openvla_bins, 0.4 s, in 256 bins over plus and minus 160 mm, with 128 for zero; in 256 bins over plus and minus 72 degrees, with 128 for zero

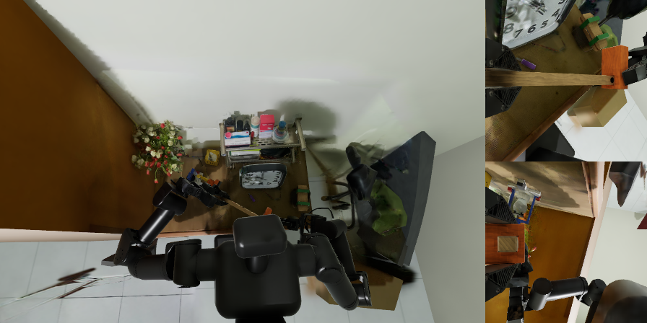R 106 284 1097, -99 -9 9, -9 -7 -99, 48. L -81 192 1121, 64 35 69, -47 88 -2, 18. Camera 1344, 0 -33 -94

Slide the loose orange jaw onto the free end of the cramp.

122 125 129 128 128 128 7 128 128 128 128 128 128 0
